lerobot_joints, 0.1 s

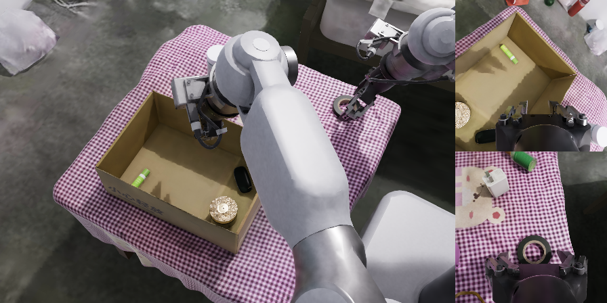R joints -25 38 -56 99 102 -15 48, 388 -221 13, 34 0 -94, 0 -100 0, 86. L joints 21 -70 23 -78 -119 -2 -67, 604 66 129, 44 -9 -89, 65 -65 39, 38. Camera 284 457 869, 27 -43 -86, -85 -53 0
{"right_j1.pos": -25.0, "right_j2.pos": 37.8, "right_j3.pos": -56.2, "right_j4.pos": 98.5, "right_j5.pos": 102.0, "right_j6.pos": -15.0, "right_j7.pos": 48.0, "right_grip.pos": 98, "left_j1.pos": 21.4, "left_j2.pos": -70.1, "left_j3.pos": 23.2, "left_j4.pos": -77.8, "left_j5.pos": -118.9, "left_j6.pos": -2.2, "left_j7.pos": -66.9, "left_grip.pos": 44}

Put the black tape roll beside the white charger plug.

{"right_j1.pos": -25.0, "right_j2.pos": 37.8, "right_j3.pos": -56.2, "right_j4.pos": 98.5, "right_j5.pos": 102.0, "right_j6.pos": -15.0, "right_j7.pos": 48.0, "right_grip.pos": 100, "left_j1.pos": 21.4, "left_j2.pos": -71.3, "left_j3.pos": 19.1, "left_j4.pos": -73.1, "left_j5.pos": -121.0, "left_j6.pos": -6.1, "left_j7.pos": -68.3, "left_grip.pos": 44}
